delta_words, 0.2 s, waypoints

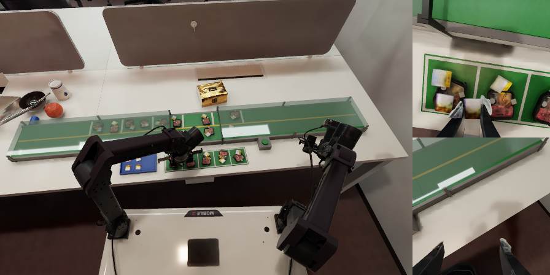R 422 699 404, 27 77 58, 91 0 -41, 57. L -96 824 417, -7 96 27, 97 0 24, 19. Camera 866, 1 84 54, 100 -1 0

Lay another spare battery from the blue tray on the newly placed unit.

R right 0 ccw 1 open 1 L right 20 up 3 near 2 tipaway 1 close 19
